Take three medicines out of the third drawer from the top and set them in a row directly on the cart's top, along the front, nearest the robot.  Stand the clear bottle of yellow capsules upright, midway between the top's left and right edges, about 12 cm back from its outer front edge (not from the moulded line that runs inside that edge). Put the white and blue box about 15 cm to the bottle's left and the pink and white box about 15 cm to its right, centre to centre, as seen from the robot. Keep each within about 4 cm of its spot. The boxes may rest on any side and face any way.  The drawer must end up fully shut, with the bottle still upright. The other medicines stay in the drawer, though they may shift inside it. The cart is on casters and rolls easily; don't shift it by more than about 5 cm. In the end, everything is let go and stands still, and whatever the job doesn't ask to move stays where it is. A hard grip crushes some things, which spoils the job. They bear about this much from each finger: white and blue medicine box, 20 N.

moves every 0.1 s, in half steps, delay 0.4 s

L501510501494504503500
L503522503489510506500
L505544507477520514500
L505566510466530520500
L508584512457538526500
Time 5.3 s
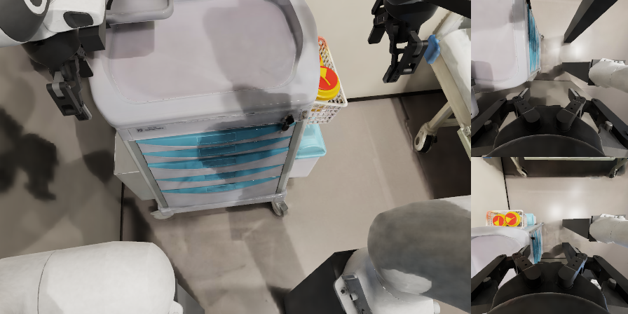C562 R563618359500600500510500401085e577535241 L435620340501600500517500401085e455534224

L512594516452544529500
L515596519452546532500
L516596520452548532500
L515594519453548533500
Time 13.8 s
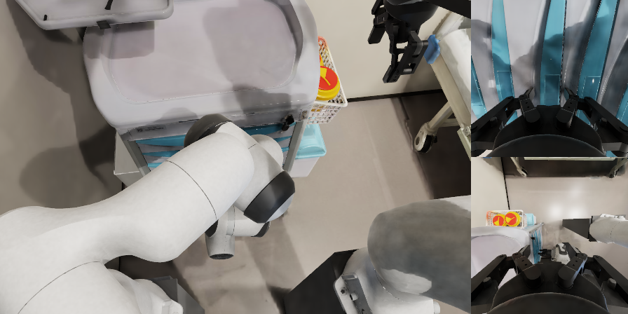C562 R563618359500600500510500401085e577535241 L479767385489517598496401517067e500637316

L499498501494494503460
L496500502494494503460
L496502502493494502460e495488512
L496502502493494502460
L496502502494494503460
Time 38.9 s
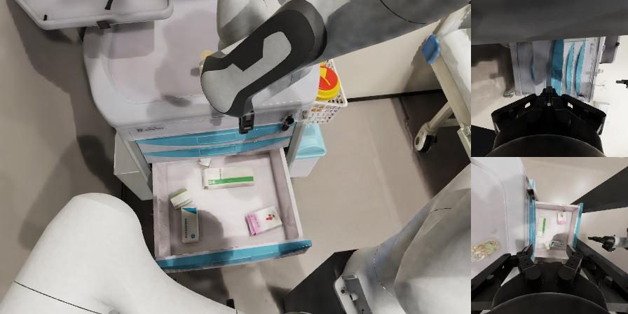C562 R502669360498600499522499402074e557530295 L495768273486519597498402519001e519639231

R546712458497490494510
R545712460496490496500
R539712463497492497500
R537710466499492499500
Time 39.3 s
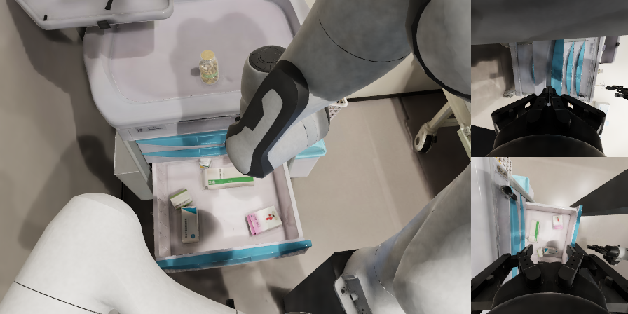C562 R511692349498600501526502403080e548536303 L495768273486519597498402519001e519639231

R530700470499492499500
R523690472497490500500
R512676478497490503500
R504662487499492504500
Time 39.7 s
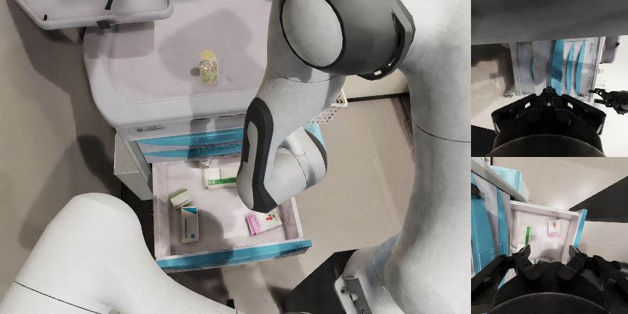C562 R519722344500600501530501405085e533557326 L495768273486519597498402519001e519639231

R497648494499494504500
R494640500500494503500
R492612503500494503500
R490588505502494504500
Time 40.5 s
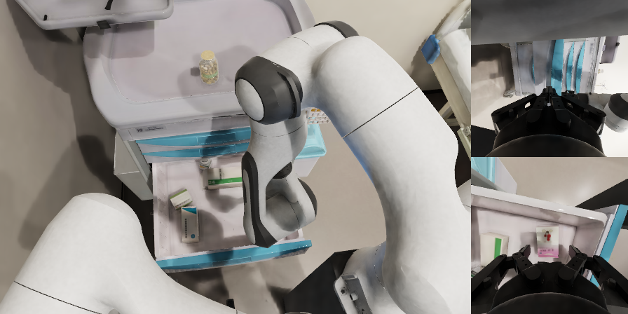C562 R524770338502600499531499405085e524607342 L495768273486519597498402519001e519639231

R496494504500492503500
R499492501500492503500
R499492501500492503500
R499494501499492501500
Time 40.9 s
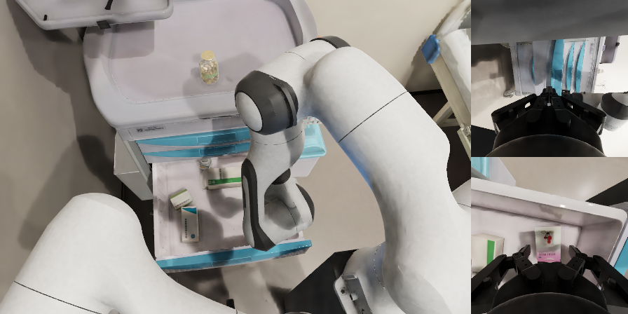C562 R524774338501600500532500405085e524612342 L495768273486519597498402519001e519639231

R500494500499492501500
R500494500499494501500
R500494500499494501500
R500494500499494501500
R500494500499494501500
R500508500499492501500
R501522501499494501500
R501540501
R501558501
R501566499
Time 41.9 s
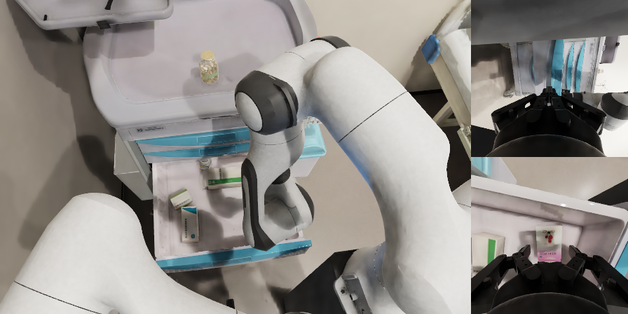C562 R523774339501600500533500406085e524613342 L495768273486519597498402519001e519639231

R501568499
R500558500
R499548501
R497530503
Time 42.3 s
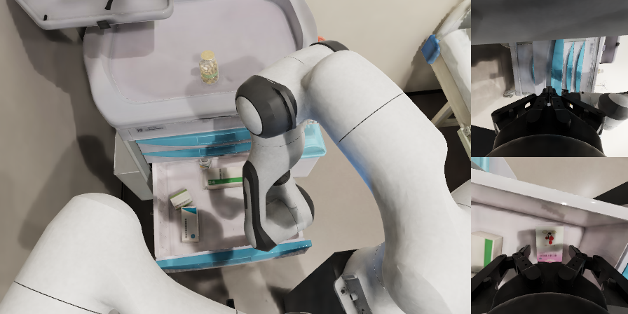C562 R523777339500600500534500406085e524616342 L495768273486519597498402519001e519639231

R499518504
R499508504
R500504503
hold
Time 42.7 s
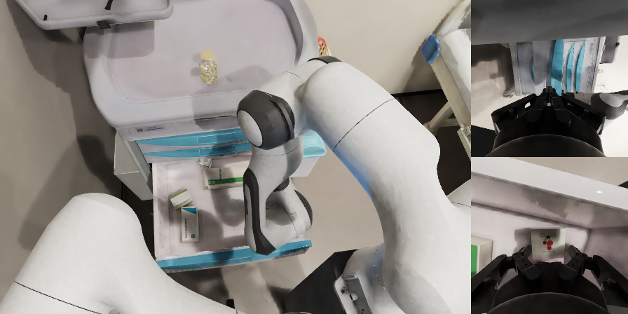C562 R523785338500600500534500406085e525623341 L495768273486519597498402519001e519639231

hold
hold
hold
hold
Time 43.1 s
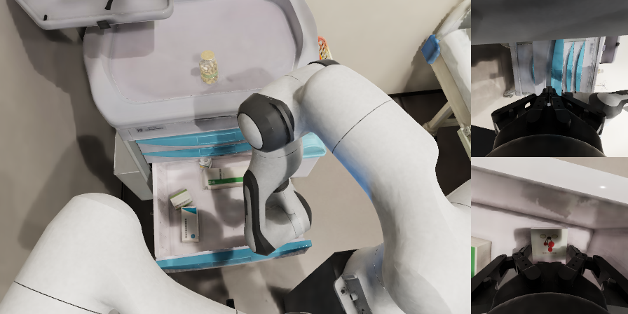C562 R523786339500600501534501406085e525625341 L495768273486519597498402519001e519639231

hold
hold
hold
hold
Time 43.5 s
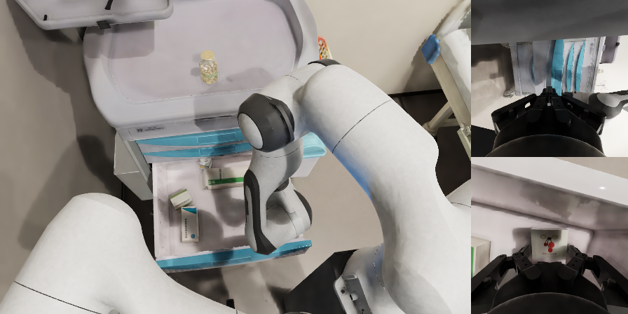C562 R523787339500600500536500407085e525625341 L495768273486519597498402519001e519639231

hold
hold
R499500499500498500460
R499500499500498500460
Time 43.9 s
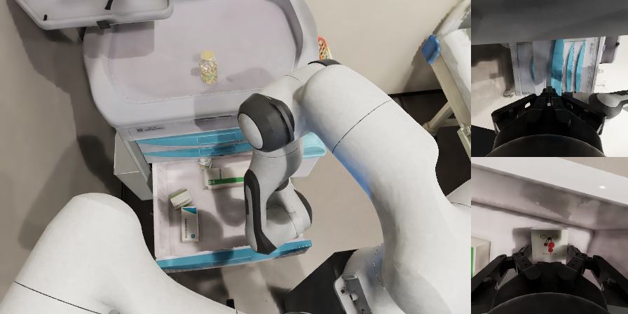C562 R523787339500600500535500406085e525625341 L495768273486519597498402519001e519639231

R500500500500498500460
R500500500501500499460
R500500500501500499460
R500500500501500499460
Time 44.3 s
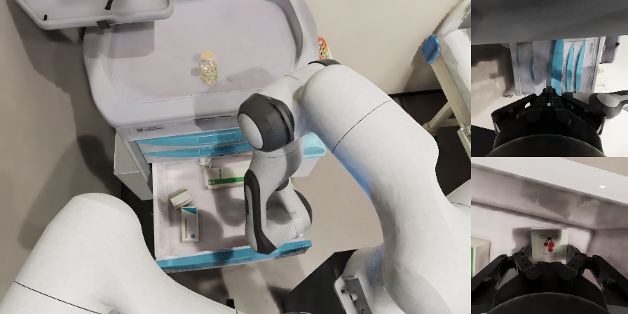C562 R523787339500600500535500406076e525625341 L495768273486519597498402519001e519639231

R500500500501500499460
hold
hold
hold
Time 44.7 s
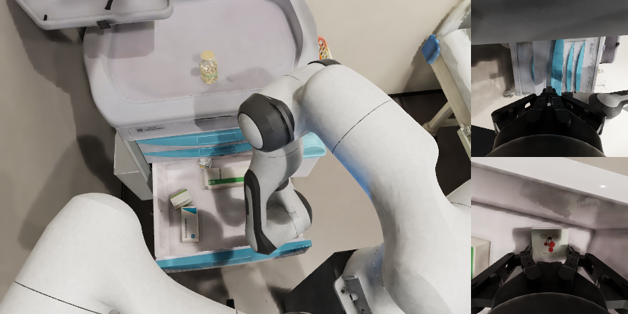C562 R523787339500600500535500406065e525624341 L495768273486519597498402519001e519639231

hold
R499480499
R496460499
R493420499
R490380499
R492340500501502499490
R494314500499504499490
R500288503499508499490
R507272504497510497490
R514262502497512497490
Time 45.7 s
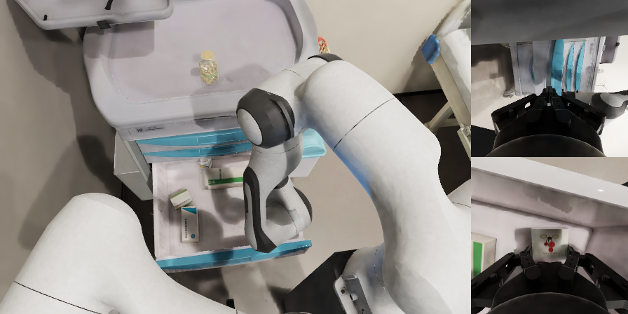C562 R522782340499600500535500406065e525619341 L495768273486519597498402519001e519639231

R521256503496514496490
R524254503496516496490
R528256502497518497490
R527258500497518497490
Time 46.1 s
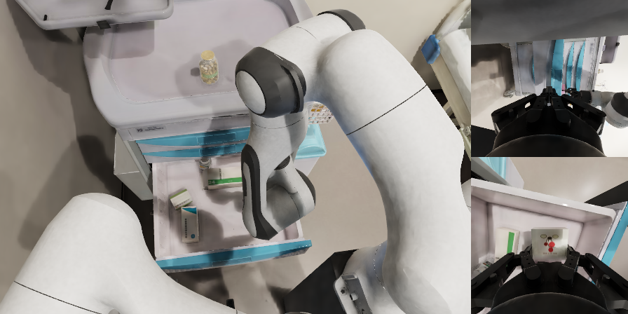C562 R519758344499600502532502405065e525595341 L495768273486519597498402519001e519639231

R528260499499516499490
R527266509499516499490
R522272517500516500490
R509300546501514501490
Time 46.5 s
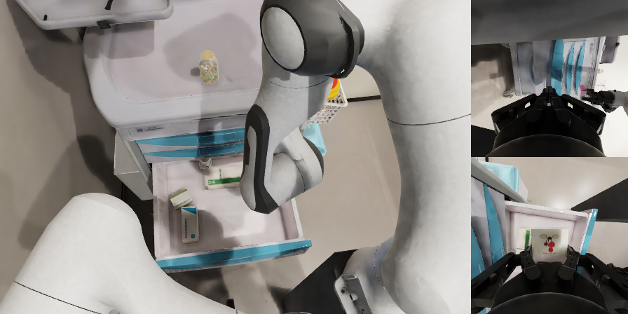C562 R520724349500600500525500403065e535560328 L495768273486519597498402519001e519639231

R499328569502512504490
R495386604499508504490
R492432636499506501490
R486480661
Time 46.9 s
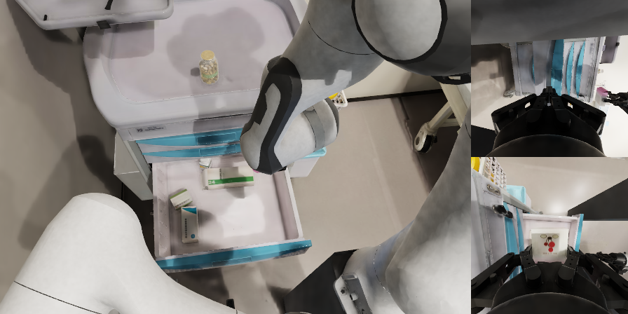C562 R522696356502600500519499402065e547538310 L495768273486519597498402519001e519639231

R484514675
R480538679496494499490
R474552682494494500490
R468552666493496502490
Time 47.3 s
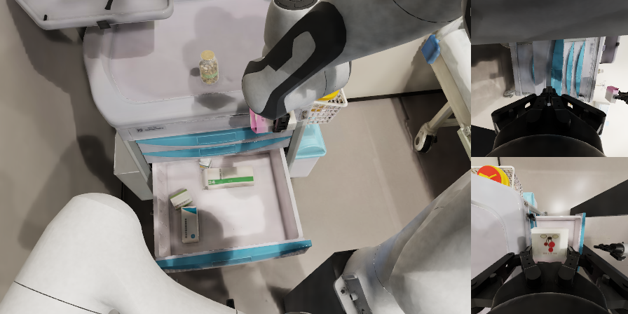C562 R522675372500600502512502401065e558531300 L495768273486519597498402519001e519639231

R463546650493496505490
R461550614493496507490
R461554581495496509490
R467560545493496510490
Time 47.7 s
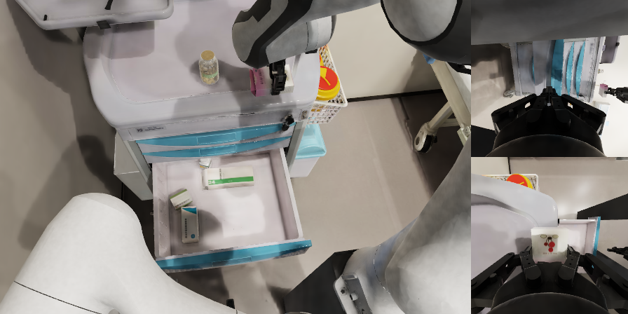C562 R522676399503600503512503401065e551538313 L495768273486519597498402519001e519639231

R470562518493496510490
R473552503493496510490
R474540498495496512490
R474522498498496511490
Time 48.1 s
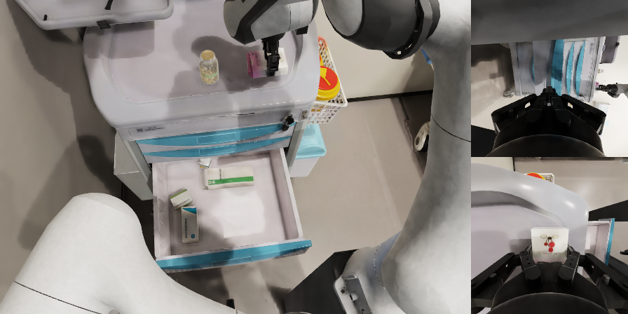C562 R521682417505600502512502401065e544549326 L495768273486519597498402519001e519639231

R476510500499496513490
R476508497499496513490
R476508497499496513490
R479508497499496513490
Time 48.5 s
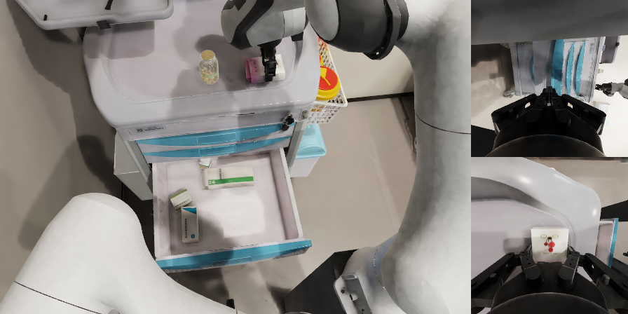C562 R520690419506600500512499401065e542554330 L495768273486519597498402519001e519639231

R479508497499496513490
R479508497498496511490
R479508497498496511490
R479508497498496511490
R479508497498496511490
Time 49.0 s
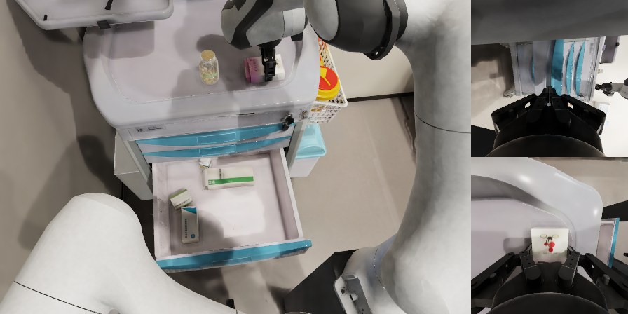C562 R520690419505600500512500401065e542554331 L495768273486519597498402519001e519639231

R479508497498496511490
R479508497498496511490
R481508497499498510490
R486506498500498506490
R491504498
R491504498
R494504497
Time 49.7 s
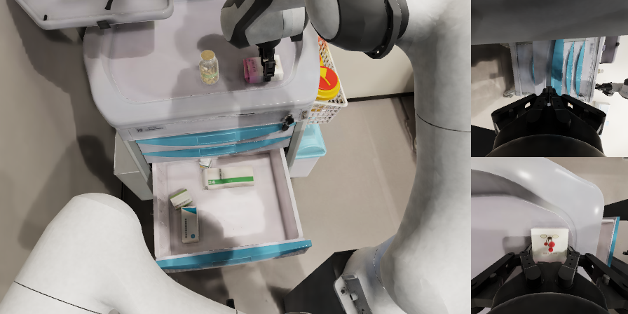C562 R518690419502600500513499401065e543555331 L495768273486519597498402519001e519639231

R494504497
R494504497
R494504497
R494504497
R494504497
R494504497
R496504496
R496504496
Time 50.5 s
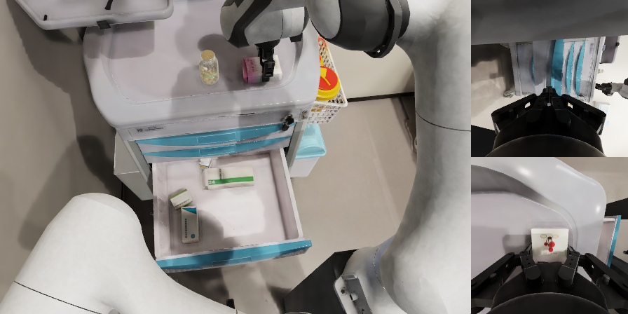C562 R518690419501600500514500401065e543555331 L495768273486519597498402519001e519639231

R496504496500500500520
R496504496500500500520
R496504496500500500520
R497504497500500500514
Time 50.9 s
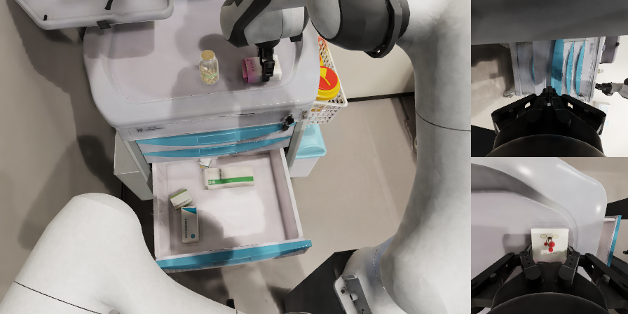C562 R518690419501600500514500401065e543555331 L495768273486519597498402519001e519639231

hold
R504494501
R504492504
R504490504
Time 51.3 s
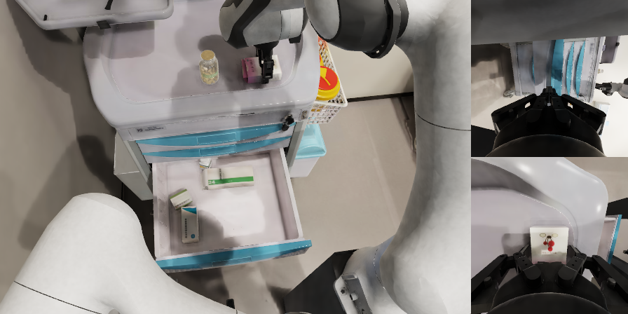C562 R517691419500600500514500401084e543555331 L495768273486519597498402519001e519639231

R503490503
R503490503
R503490503
R503490503
R504472501
R504452498
R502420483500498500500
R503392464499496499500
R486398414499484499500
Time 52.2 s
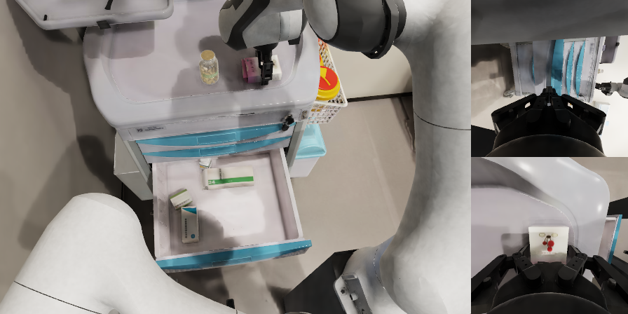C562 R516692418500600500514500401085e542555331 L495768273486519597498402519001e519639231

R474416368498474496500
R461444321500462494500
R455464291498456493500
R452474283500452494500
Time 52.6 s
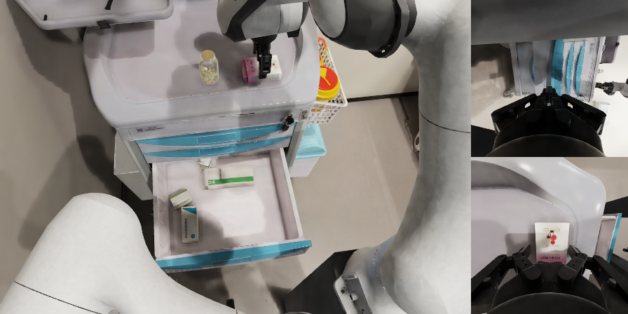C562 R514685419498600501515501401085e543552329 L495768273486519597498402519001e519639231

R455476285503452494500
R455488297504448496500
R454500304504444496500
R451534322504438496500
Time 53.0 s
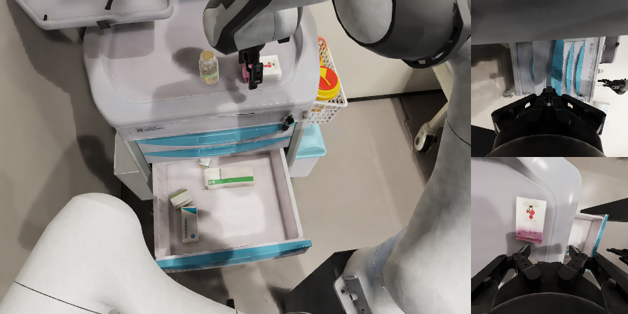C562 R503678395498600499534499406085e545542316 L495768273486519597498402519001e519639231

R448564341506434497500
R449602375506430497500
R449634402504430496500
R447664430501430496487
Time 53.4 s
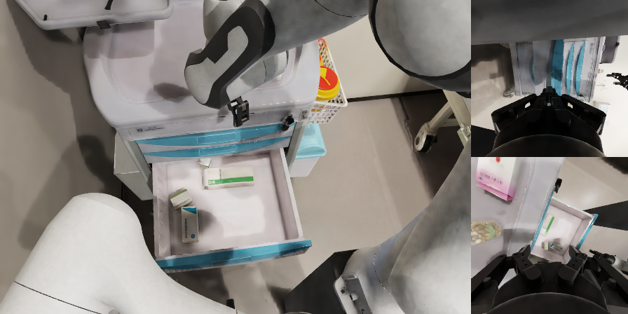C562 R492678370498600498554499416085e546537306 L495768273486519597498402519001e519639231

R444684449501430496487
R437694459501430496488
R428698464501430496500
R422696464503430497500
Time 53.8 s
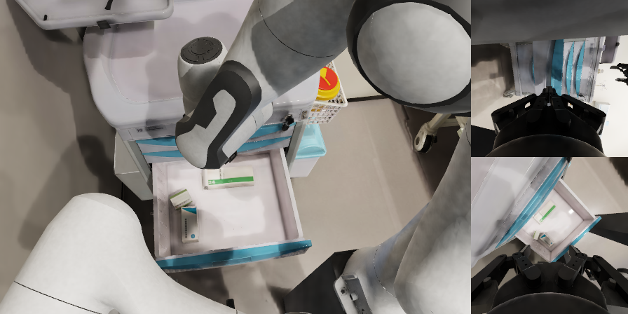C562 R482690350498600500579501439085e538540306 L495768273486519597498402519001e519639231

R419694464503428497500
R426684471504434498500
R435676479504440498500
R451664491506452500500
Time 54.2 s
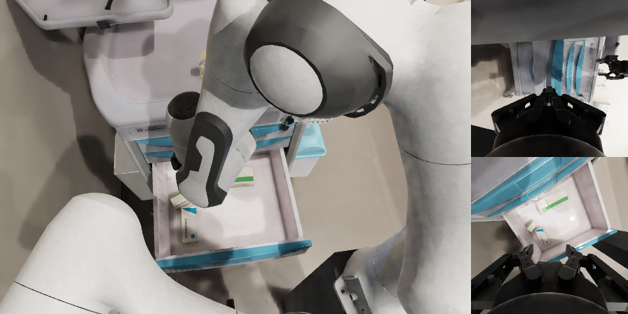C562 R474717342499600499595500469072e522558315 L495768273486519597498402519001e519639231

R462656500506464500500
R476646508506476500500
R484640512506482500500
R488612516506488500500
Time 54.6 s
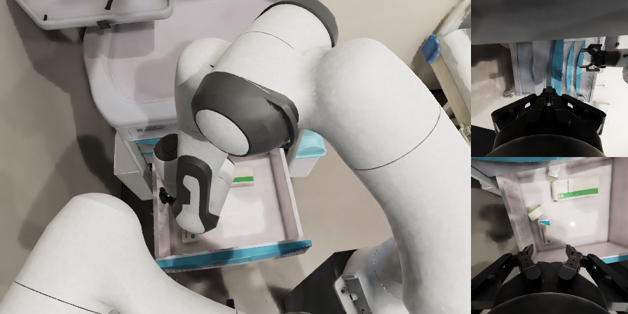C562 R464743334500600498600500499072e508582319 L495768273486519597498402519001e519639231

R489588515506490500500
R489552515507492501500
R488524513507492501500
R489504512506492500500
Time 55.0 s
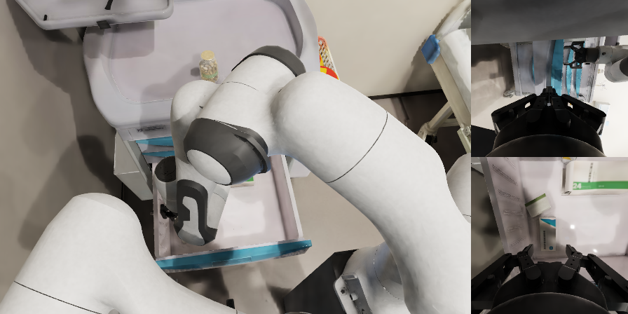C562 R461767333501600497600500508072e503603319 L495768273486519597498402519001e519639231

R491496510506492500500
R495494509504492498500
R499494507504492498500
R500496506504492498500
